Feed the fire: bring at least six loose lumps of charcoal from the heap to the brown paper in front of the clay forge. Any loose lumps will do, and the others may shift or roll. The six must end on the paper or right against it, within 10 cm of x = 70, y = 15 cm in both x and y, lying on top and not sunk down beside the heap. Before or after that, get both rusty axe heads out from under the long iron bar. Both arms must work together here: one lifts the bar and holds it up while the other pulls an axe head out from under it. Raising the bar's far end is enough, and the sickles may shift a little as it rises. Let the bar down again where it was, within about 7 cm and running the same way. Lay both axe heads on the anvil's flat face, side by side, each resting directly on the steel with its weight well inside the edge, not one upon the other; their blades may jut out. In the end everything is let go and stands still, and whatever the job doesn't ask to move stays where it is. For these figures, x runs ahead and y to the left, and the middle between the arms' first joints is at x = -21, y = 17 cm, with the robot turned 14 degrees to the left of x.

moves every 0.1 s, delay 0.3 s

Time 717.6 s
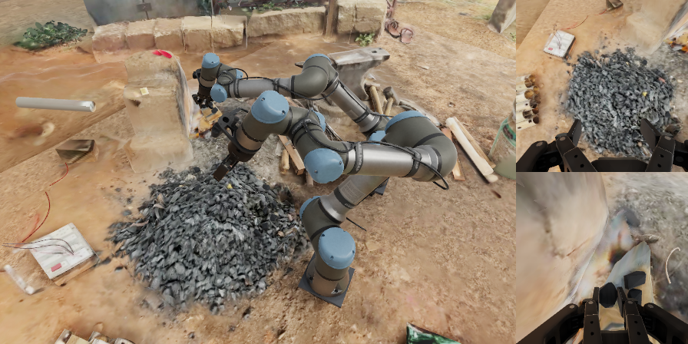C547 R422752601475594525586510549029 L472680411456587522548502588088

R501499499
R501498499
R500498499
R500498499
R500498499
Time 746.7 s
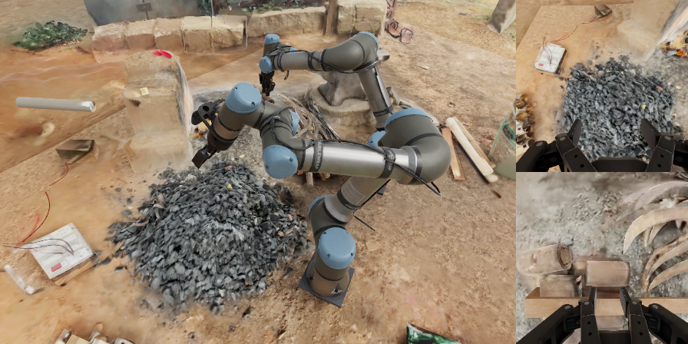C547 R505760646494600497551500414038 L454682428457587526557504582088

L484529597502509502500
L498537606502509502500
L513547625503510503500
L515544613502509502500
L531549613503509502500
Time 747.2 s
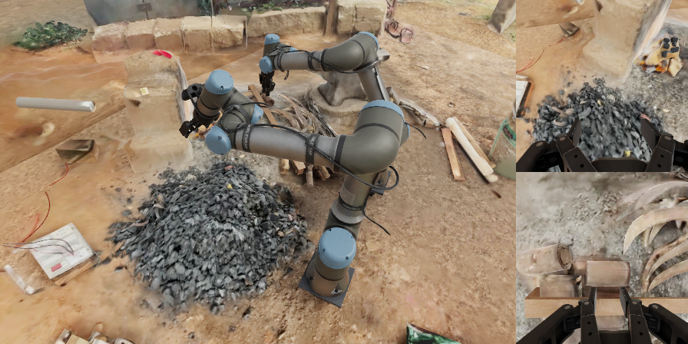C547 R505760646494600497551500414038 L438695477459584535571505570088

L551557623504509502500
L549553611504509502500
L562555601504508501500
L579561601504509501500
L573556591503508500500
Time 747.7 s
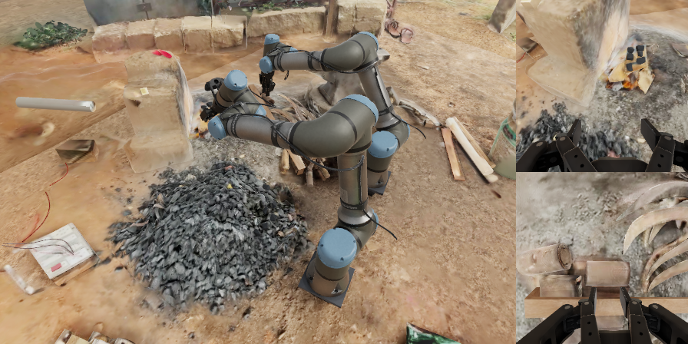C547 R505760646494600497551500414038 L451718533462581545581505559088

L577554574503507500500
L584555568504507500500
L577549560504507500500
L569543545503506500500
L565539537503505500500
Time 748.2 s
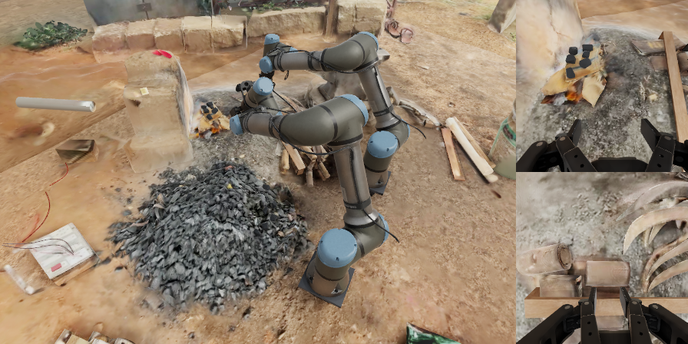C547 R505760646494600497551500414038 L481742571467578554587502549088

L578546541504506500500
L548528522502503500500
L521513509
L505503502
hold
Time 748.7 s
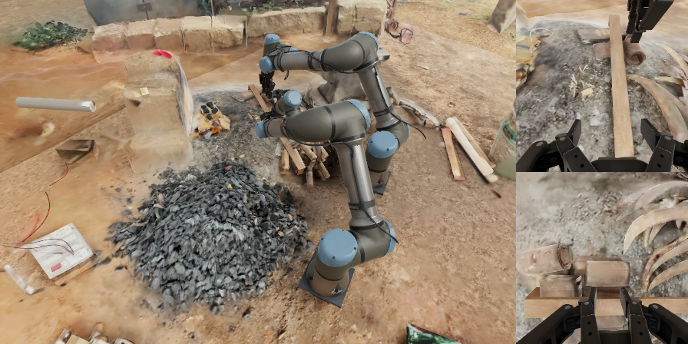C547 R505760646494600497551500414038 L513762592473575561591500541088

hold
hold
R501503500500501500540 L500505502500500500466
R502506500500501500540 L501509503500500500466
R503509501500502500540 L501511505500500500466
R503508501500501500536 L501509504500500500481
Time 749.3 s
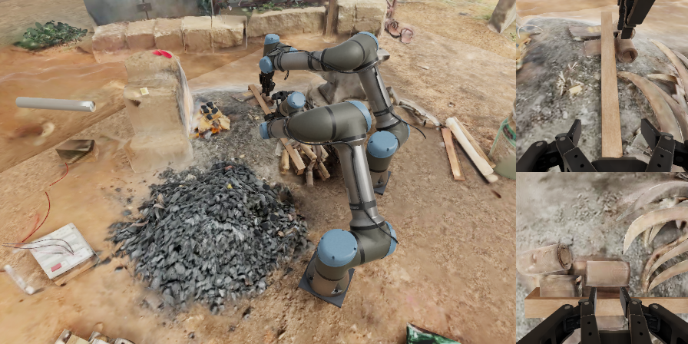C547 R505760646494600497551500414038 L517764594473574561591500540088

R503508502500502500523 L501509504501500500495
R503507501500501500511 L501508504
R502505502 L501507503
R502505501 L501506503
R501505501 L500505502
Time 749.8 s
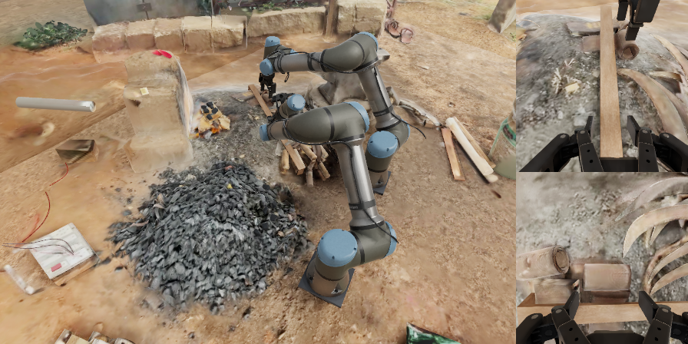C547 R506763646494600497550500413087 L517768595473574561591500540054

R500505501 L500506503
R500505501 L500505502
R500504501 L500505502
R501504500 L500504502
R501503500 L500504502
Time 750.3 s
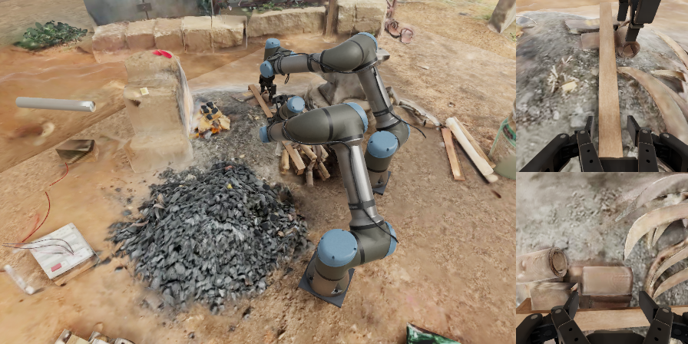C547 R506766646494600497550500413087 L517771596473574562591500540054

R501503500 L500503502
R500502501 L500502501
R500503501
R500503500 L500501501
R500502500 L500502501
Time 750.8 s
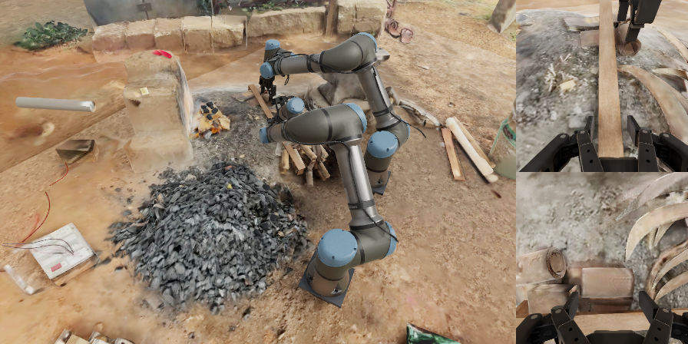C547 R506767646494600497550500413087 L517772596473574561591500540054

R500502500 L500502501
R500502501
R500503500 L500501501
R500503500 L500502501
R500503500 L500502501
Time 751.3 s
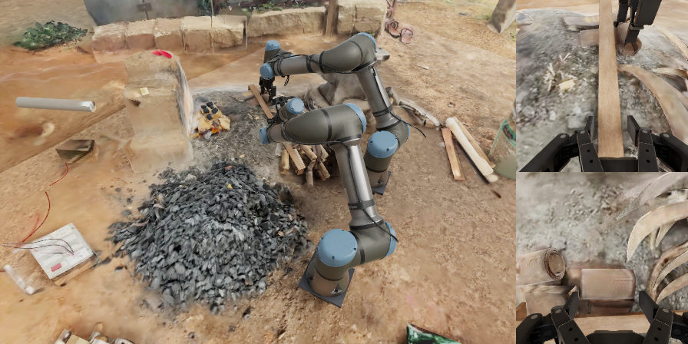C547 R506769646494600497549500413087 L517773597473574562591500540054

R500503500
R500503500 L500501501
hold
hold
hold
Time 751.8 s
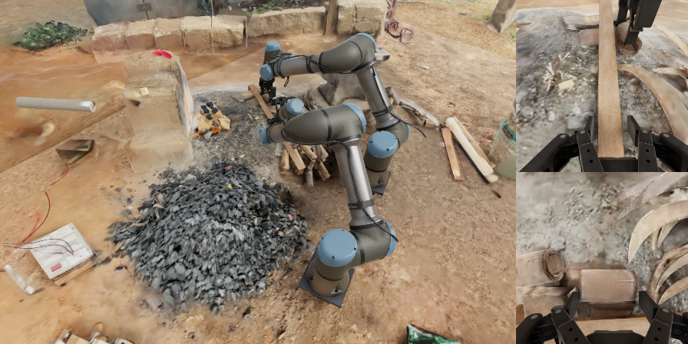C547 R506770646494600497549500413087 L516773597473574562591500540054

hold
L500500500500500500460
L500500500500500500460
L500500500500500500460
L501500500500500500462
L501500500500500500465
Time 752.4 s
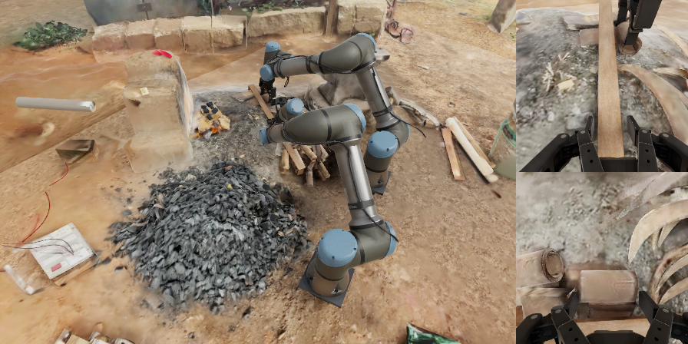C547 R506770646494600497549500413087 L516774597473574562591500540046

L501500500500500500465
L501500500500500500465
hold
L500497498
L499495497501499500490
L498493495502499501490
L497490496503498501490
L496488496503499502490
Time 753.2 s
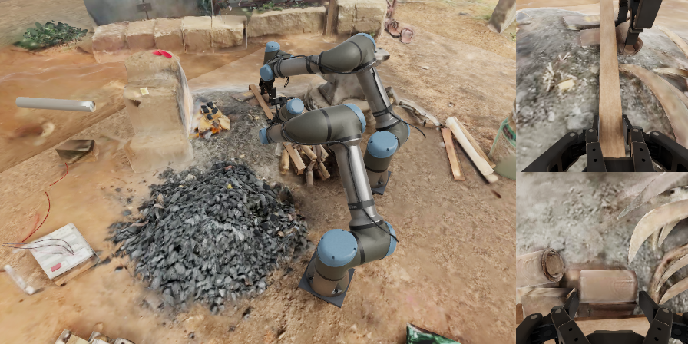C547 R506770646494600497549500413087 L516774597473574562591500540036

L495486497503498501490
L496488498503499501490
L496490499
L497491501
L497492501
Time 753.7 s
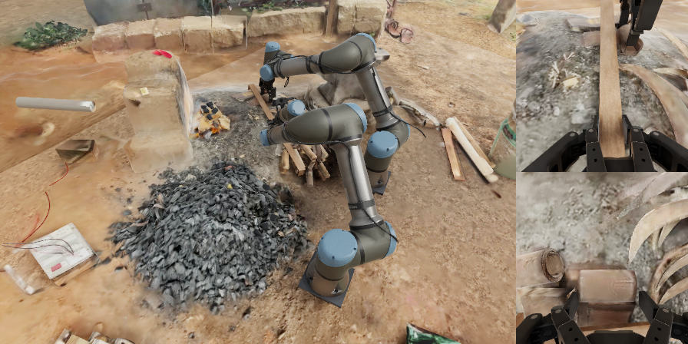C547 R506770646494600497549500413087 L516772595471572563591499542036

L497492501
L497492501
L498492501
L498494501
L498495501
L499496501
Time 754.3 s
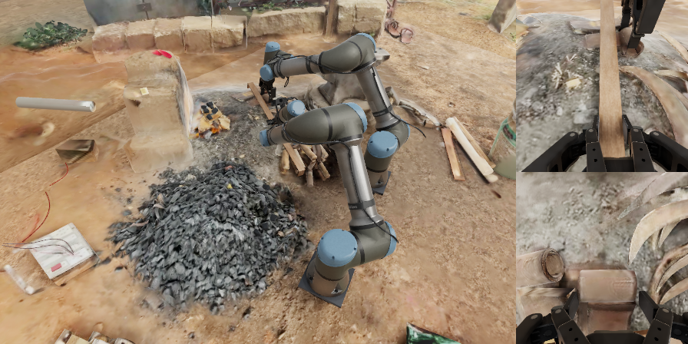C547 R506770646494600497549500413087 L516772594471572563591499542036

L499496501
L499496501
R501501498 L499497501
R501501496 L499497501
R502501494 L499497501
R501499495 L499497501
R501500494 L499497501
R500500496 L499497501
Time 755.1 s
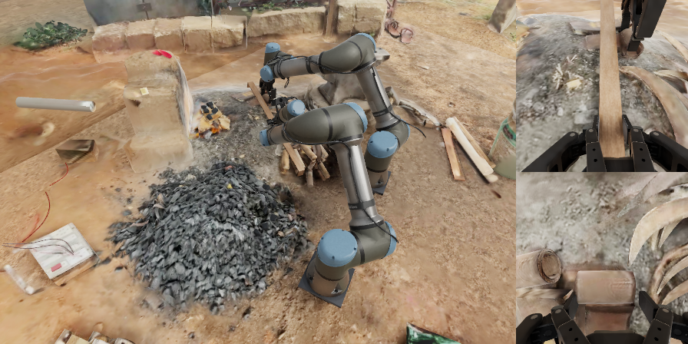C547 R506771645494600497549500413087 L516771594471572564591499542036

R500501497 L499497501
R499501498 L499497501
R499503498 L499497501
R499503498 L499497501
R500504498 L499497501
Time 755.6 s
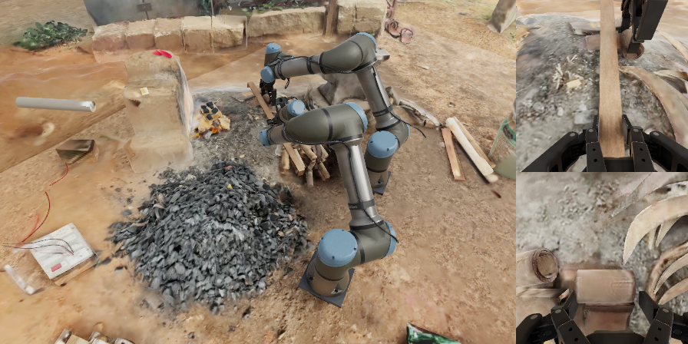C547 R507771644494600497549500413087 L516771594471572564591499542036

R500504499 L499497501
R500504499 L499497501
R500504499 L499497501
R499503499 L499497501
R499504499 L499497501
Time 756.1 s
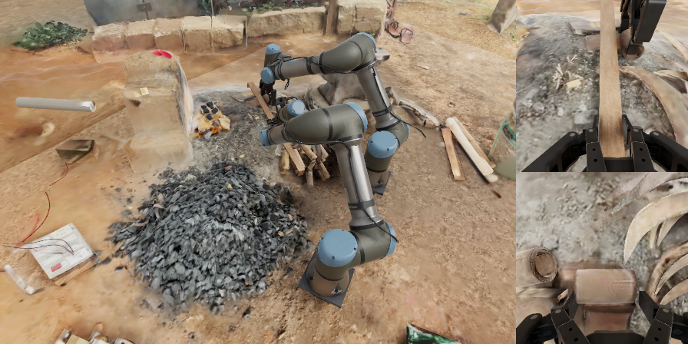C547 R506772643494600497549501413087 L516771594471572564591499542036

R499504499 L499497501
R500503499 L499497501
R500503499 L499497501
R500503499 L499497501
R500502499 L499497501
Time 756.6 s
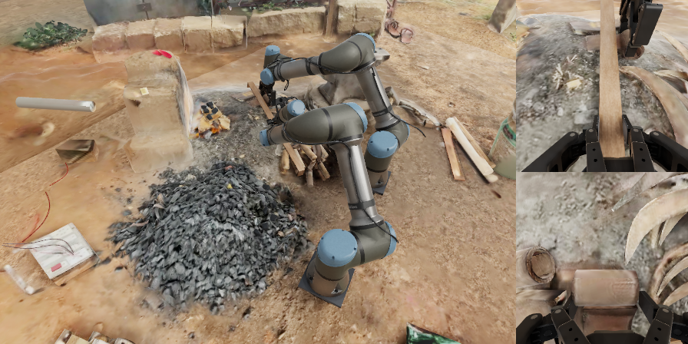C547 R506774643494600497549500413087 L516771594471572564591499542036

L499497501
L499497501
L499497501
L499497501
L499497501
L499497501
L499497501
R500501499499499499460 L499495500
R500501499499499499460 L499494500
R500501499500499500460 L499492498502500501490
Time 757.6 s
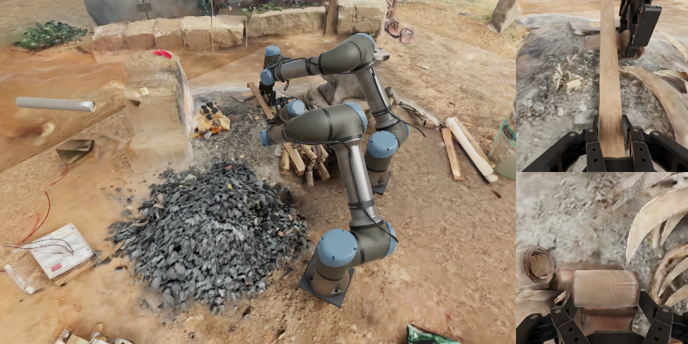C547 R506774643494600497549501413087 L516771594471572564591499542036

R500500499500500500460 L500492497503500502490
R500500499500500500460 L500490496503499502490
R500500499500500500460 L500490497503499502490
R499495501 L501490497
R499490502 L501490497503500501490
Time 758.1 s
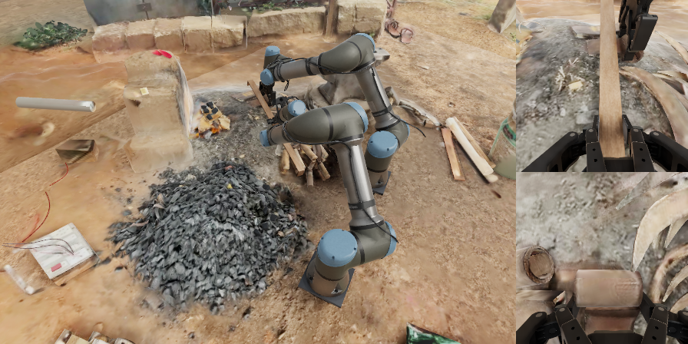C547 R506774643494600497550500413082 L516769594470570565591499542036

R498485503 L501489496503500501490
R497480504 L501489496504500502490
R497482504 L501491497503500501490
R498485504 L501494498
R498489504 L501495499
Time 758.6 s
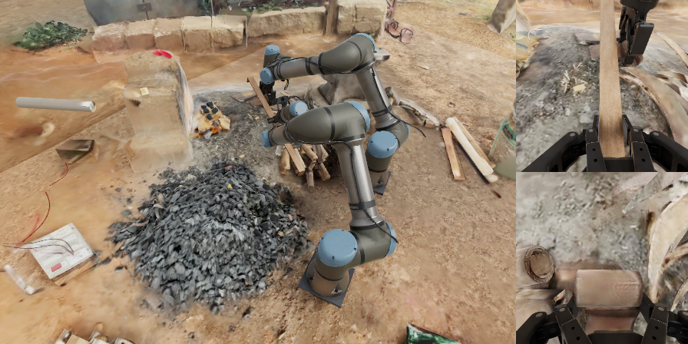C547 R506773643495600496550499413082 L516765592468567567590499543036

R499489504 L501496498501500501490
R499489503 L500496499
R499489503 L500497499
R498490503 L501497500
R499491503 L501496499501500500490
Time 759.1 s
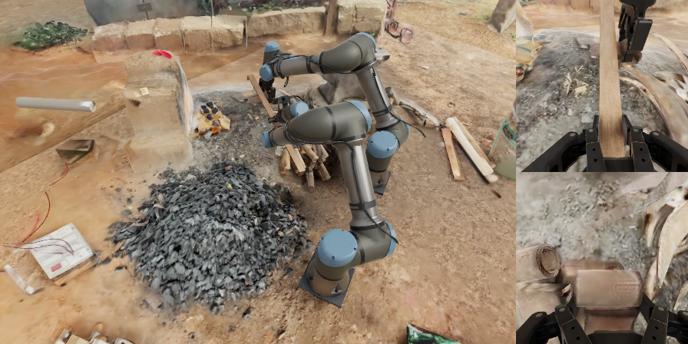C547 R506769643495600496550499413082 L516763591467565569590500543036

R499491503 L501496499
R499491503 L501496499
R498491503 L501497500501499500490
R498491503 L501497500
R499492503 L501497500
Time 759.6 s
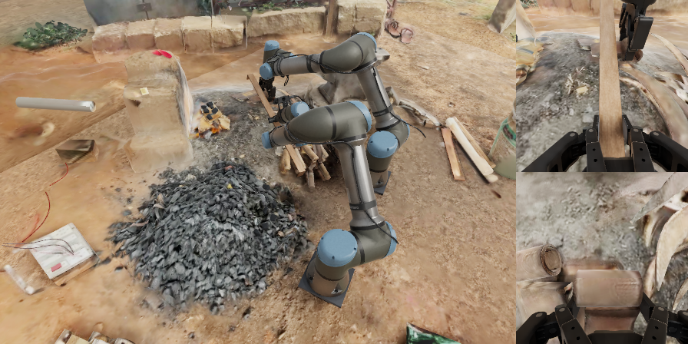C547 R506768644495600496550499413082 L516762590467565569590500543036

R499491503 L501498500501500501490
R499491503 L501497499
R499491503 L501497499
R499491503 L501498499
R499491503 L501498500501500500490
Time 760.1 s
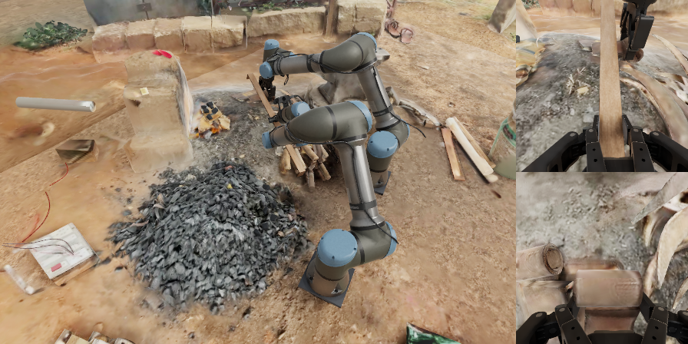C547 R505766644495600496550499413082 L516762590466564569590500544036

R499491503 L501498500
R499493503
R499494503
R499494503
R499495502
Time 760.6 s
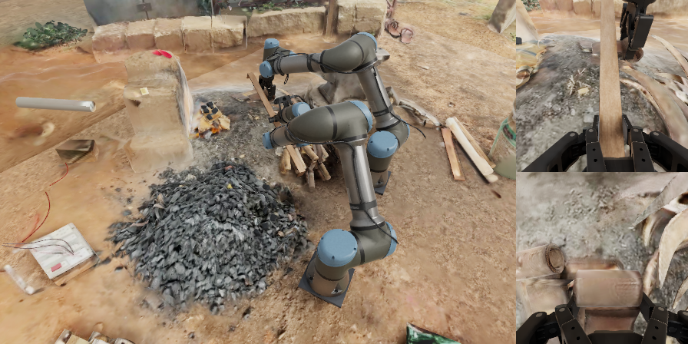C547 R505765644495600496550499413082 L516761590466563570590500544036

R499497501
hold
hold
hold
hold
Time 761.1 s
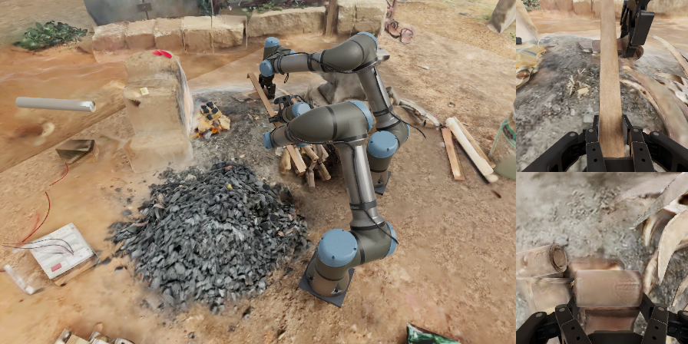C547 R505764645494600497550500413082 L516761590466563570590500544036

R499500506
R498499512
R496500517
R497502516
R497502516
R497502516
R497502514
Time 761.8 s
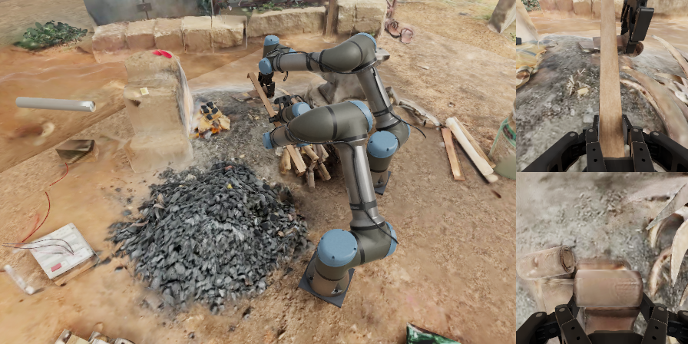C547 R504763649493600497550501413082 L516761590466563570590500544036

R501503513
R505502513
R507503515
R507502515
R507503515
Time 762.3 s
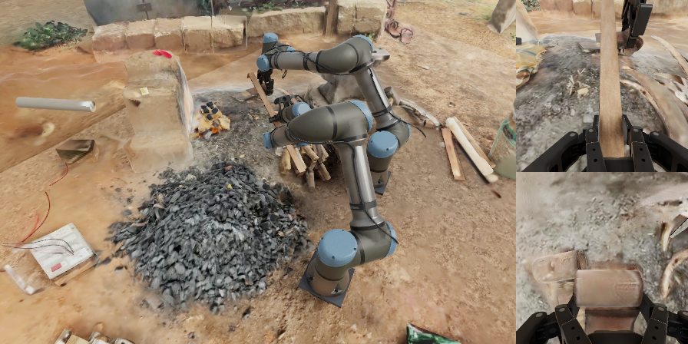C547 R503762655493600497550501413081 L516761590466563570590500544036

R507502515
R505503512
R508502510
R510501509
R513500510
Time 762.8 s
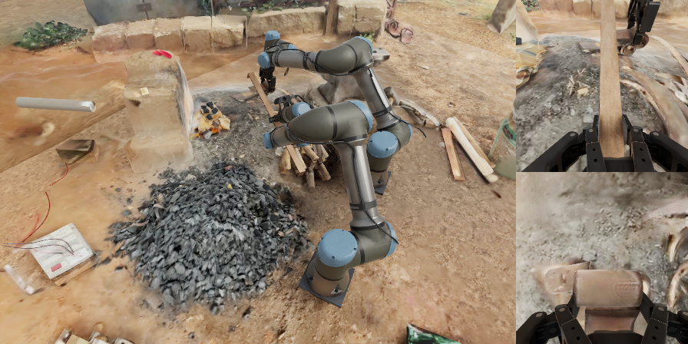C547 R506762662493600497550501413081 L516761590466563570590500544036

R513500511
R513501510
R513500511
R511501508
R517486510500502500490
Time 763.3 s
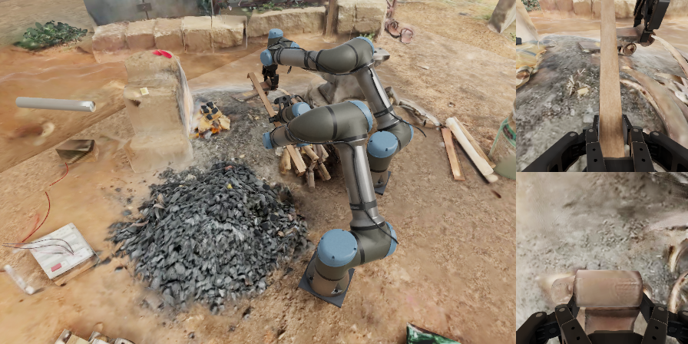C547 R511761667494600497550501413081 L516761590466563570590500544036

R524472511500504500490
R522453508501508501490
R513446503503511502490
R505442498504514503490
R505442498504515503490
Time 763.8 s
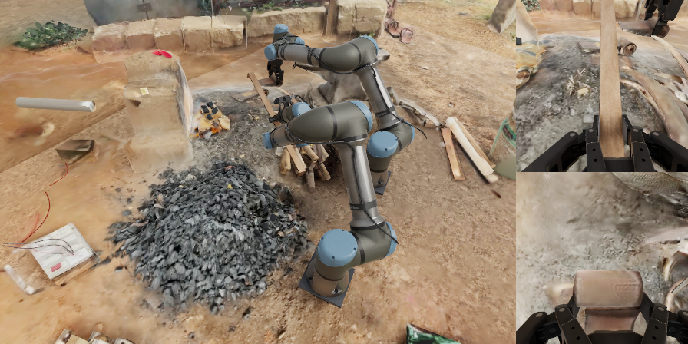C547 R518755671493600497547501412081 L516761590466563570590500544036

R505443496504515503490
R504442497504514503490
R504443497504514503490
R503443497503514504490
R504443497504515504490
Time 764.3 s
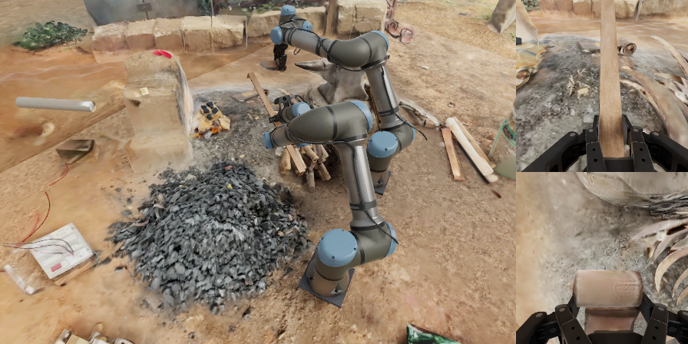C547 R522729671489599505527508404081 L516761590466563570590500544036

R504442497504514503490
R504442497504514503490
R503442497504514503490
R502463498502510502490
R500483499501504501490
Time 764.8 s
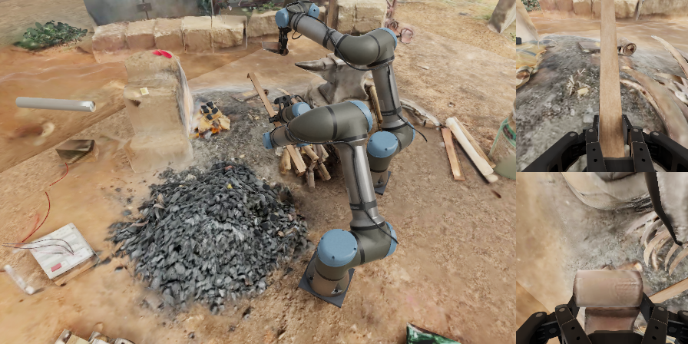C547 R524704670486598513504514401081 L516761590466563570590500544036

hold
R499503500
R500502500
hold
hold
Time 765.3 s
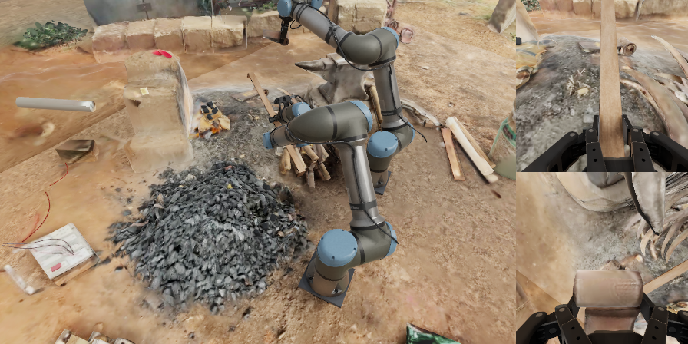C547 R524691669485597517494517402081 L516761590466563570590500544036

hold
R515501506500502499490
R555503518498507498490
R612506531496514496490
R665509534494521495490
R620506520496515497490
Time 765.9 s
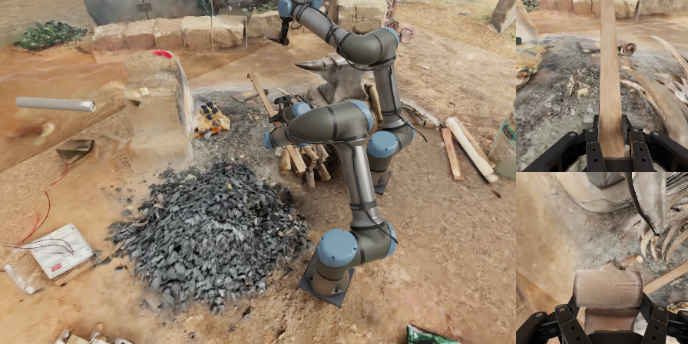C547 R527692671486597517493517402081 L516761590466563570590500544036

R635507509495517497490
R651508494493519498490
R639509495494518497490
R625506480494516498490
R617507470494516499490
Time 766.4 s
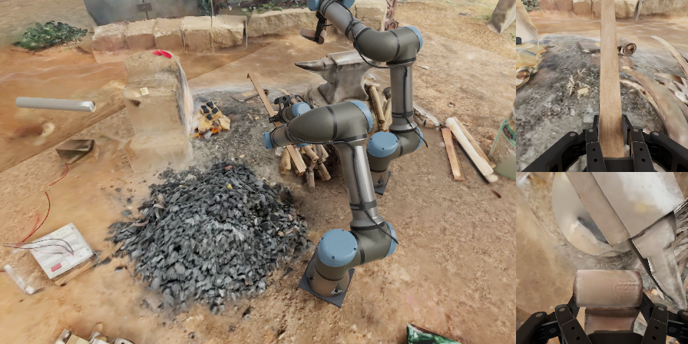C547 R585695681495599513469510406081 L516761590466563570590500544036

R608507472494515498490
R575505474496511500490
R545504481498506500490
R541504483498505500490
R508500495
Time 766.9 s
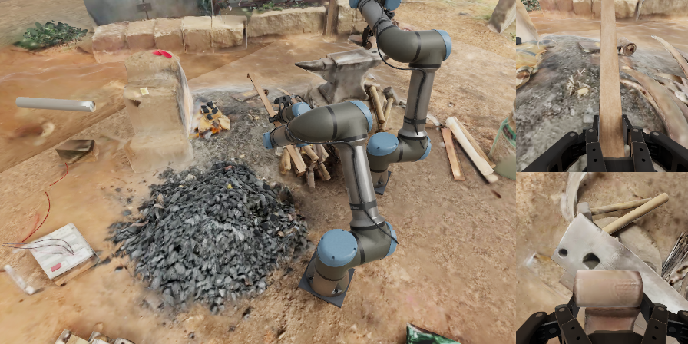C547 R641698673500600504446504416081 L516761590466563570590500544036

hold
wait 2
R501503502498500498490
R503507504497500495490
R505509505495500493490
R505510504496500493490
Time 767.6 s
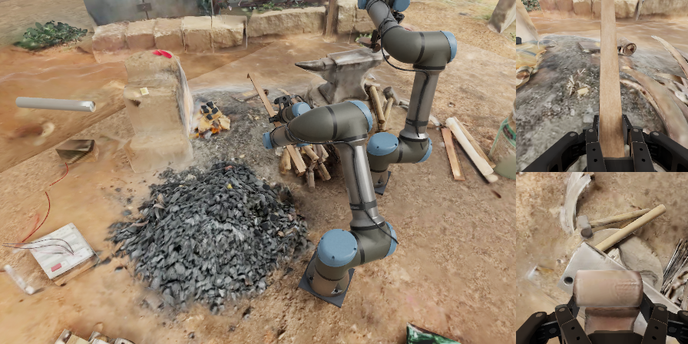C547 R652699668501600502442502419081 L516761590466563570590500544036

R504508504496500495490
R502508502498500497490
R501508501
R501508501499500499490
R501507501
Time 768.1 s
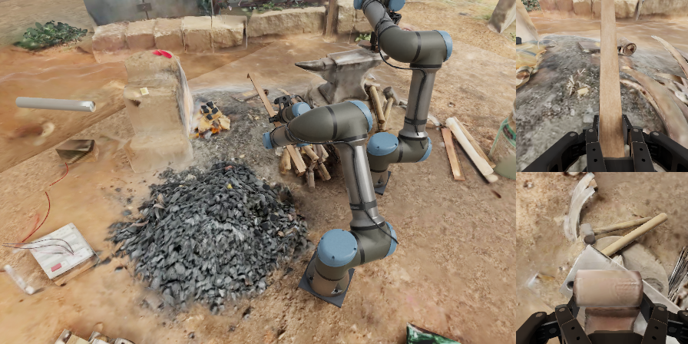C547 R654702670509600497442503419081 L516761590466563570590500544036

R501507501
R500506500
R500506500499500499490
R500506500
R500505500
